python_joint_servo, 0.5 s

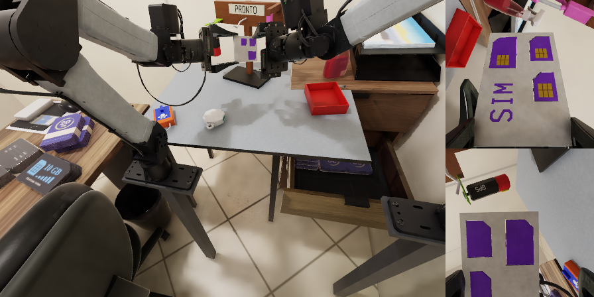R joints 53 104 64 18 4 106, 337 106 188, 62 69 -37, -43 -10 -90, 83. L joints 0 71 31 19 58 -95, 313 169 212, 50 -84 -19, 42 5 91, 67. Camera -241 4 438, 62 29 -73, 28 -95 -14
right.servo_j([0.917, 1.814, 1.122, 0.308, 0.075, 1.853])
right.gripper.move(0.083)
left.servo_j([0.002, 1.235, 0.539, 0.334, 1.009, -1.654])
left.gripper.move(0.067)

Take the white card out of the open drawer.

right.servo_j([0.930, 1.705, 1.063, 0.290, 0.088, 1.856])
right.gripper.move(0.084)
left.servo_j([0.012, 1.179, 0.535, 0.221, 1.002, -1.540])
left.gripper.move(0.026)
